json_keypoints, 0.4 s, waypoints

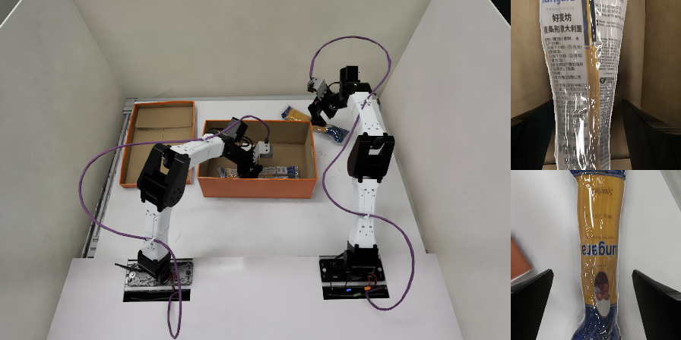R 578 -251 94, 42 55 -72, 84 -53 9, 84. L 335 -9 38, -13 -73 -67, -98 2 17, 67. Camera -165 4 933, 51 -1 -86, -2 -100 0
{"right": {"points": [527.1, -317.3, 180.3, 533.9, -223.4, 89.5, 621.6, -278.7, 98.6]}, "left": {"points": [350.3, 78.8, 119.0, 291.9, -8.0, 45.8, 377.5, -9.3, 30.6]}}

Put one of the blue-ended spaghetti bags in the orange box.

{"right": {"points": [527.2, -317.3, 180.6, 533.7, -223.4, 89.6, 622.0, -278.8, 98.9]}, "left": {"points": [347.5, 80.5, 178.0, 282.7, -4.5, 108.4, 366.6, -6.4, 86.6]}}
